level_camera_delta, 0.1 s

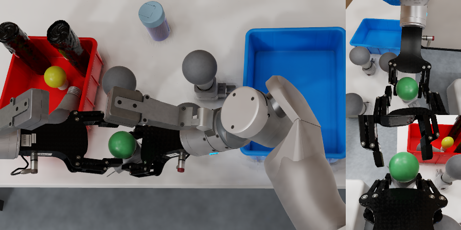R -224 734 231, -81 58 6, 8 0 100, 45. L -239 685 232, 82 57 9, 10 0 -99, 56. Camera 870, -19 91 36, 98 21 0

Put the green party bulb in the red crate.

R500500500500500500455 L507507500500500500499
